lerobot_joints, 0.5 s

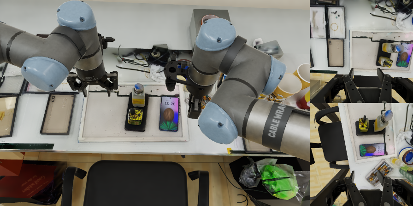R joints -36 -88 -116 -66 90 -27, 366 -170 171, 0 0 -100, 99 -15 0, 68. L joints -114 -96 -107 -67 90 -26, 407 125 175, 0 1 -100, 4 -100 -1, 70. Camera -15 -19 856, 50 -5 -87, -2 -100 4
{"right_j1.pos": -36.0, "right_j2.pos": -88.0, "right_j3.pos": -116.5, "right_j4.pos": -65.9, "right_j5.pos": 90.1, "right_j6.pos": -27.3, "right_grip.pos": 78, "left_j1.pos": -113.9, "left_j2.pos": -95.9, "left_j3.pos": -107.4, "left_j4.pos": -67.0, "left_j5.pos": 90.1, "left_j6.pos": -26.3, "left_grip.pos": 80}

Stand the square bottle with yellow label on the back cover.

{"right_j1.pos": -36.0, "right_j2.pos": -88.0, "right_j3.pos": -116.5, "right_j4.pos": -65.9, "right_j5.pos": 90.1, "right_j6.pos": -27.3, "right_grip.pos": 77, "left_j1.pos": -114.1, "left_j2.pos": -96.2, "left_j3.pos": -107.0, "left_j4.pos": -67.0, "left_j5.pos": 90.1, "left_j6.pos": -26.5, "left_grip.pos": 80}
